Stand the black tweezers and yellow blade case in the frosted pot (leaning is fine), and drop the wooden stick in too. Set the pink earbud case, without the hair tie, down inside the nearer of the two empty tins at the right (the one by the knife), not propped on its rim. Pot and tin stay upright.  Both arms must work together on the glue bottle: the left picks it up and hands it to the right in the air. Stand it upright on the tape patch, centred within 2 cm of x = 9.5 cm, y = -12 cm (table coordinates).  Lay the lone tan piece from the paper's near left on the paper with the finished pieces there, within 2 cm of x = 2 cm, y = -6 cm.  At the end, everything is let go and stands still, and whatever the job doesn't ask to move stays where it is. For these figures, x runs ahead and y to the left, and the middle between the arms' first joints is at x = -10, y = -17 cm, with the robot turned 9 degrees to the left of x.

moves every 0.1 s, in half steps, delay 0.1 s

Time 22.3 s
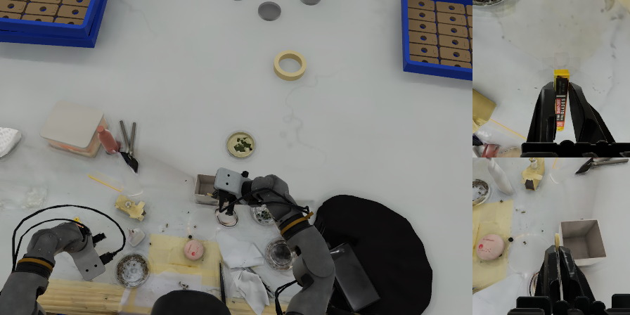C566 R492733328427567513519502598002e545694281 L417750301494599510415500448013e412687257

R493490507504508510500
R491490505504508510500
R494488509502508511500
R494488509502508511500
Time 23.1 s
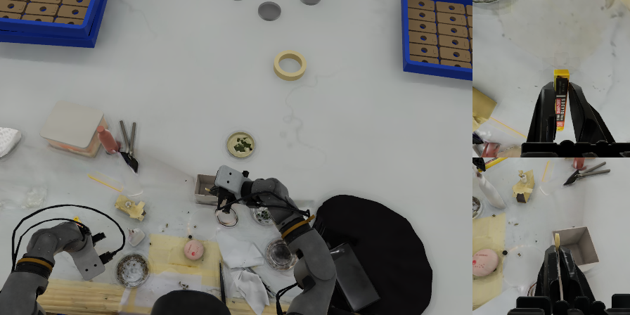C566 R490731331423560521528502596002e546696280 L417749301493599510415500448013e412687257

R493492504502504508500
R493492504502502508500
R494492501501502506500
R494492501
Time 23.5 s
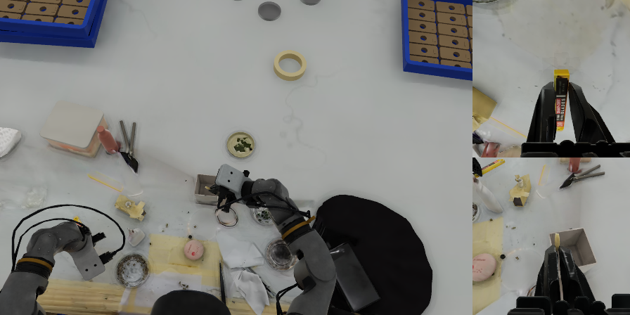C566 R490730332422558523530502595002e546697279 L417749301493599510415500448013e412687257

R496494500
R498496501
R498496501
R498496501
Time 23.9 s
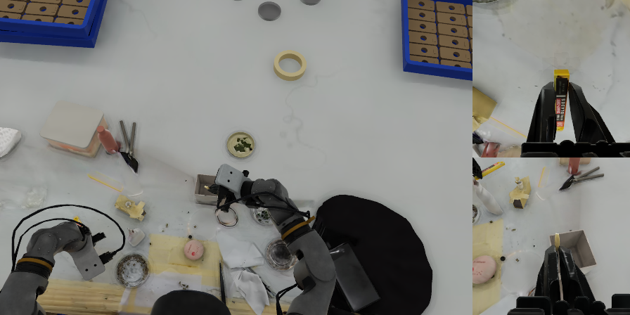C566 R490730332422558524531502595002e546697279 L417749301493599510415500448013e412687257

R498496501
R498496501
R498496501
R497496499
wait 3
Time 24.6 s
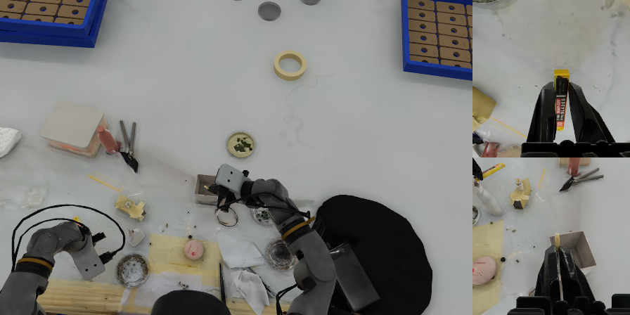C566 R490730332422557524531502595002e546697279 L417749301493599510415500448013e412687257

hold
R496488512502506508500 L511486498496484498500
R491476524507514515500 L520470497493468493500
R491476527507518519500 L526462500491458489500
R494482520507520519500 L526466500493458488500
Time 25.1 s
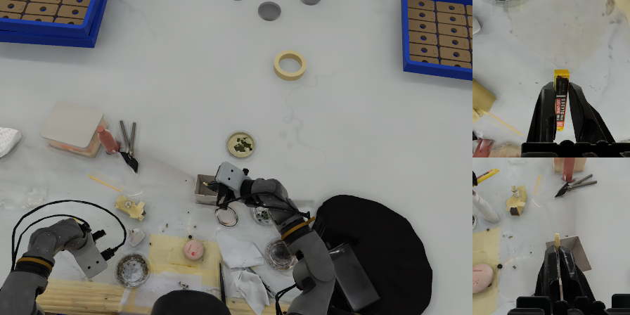C566 R489728334420553529535502594002e546698279 L418746301494600507421499439013e412686257

R493488511507514515500 L521476499494468490500
R493490507509516515500 L518478498494466490500
R494490509509518515500 L518476503493462488500
R493490504508514514500 L514480503495470489500
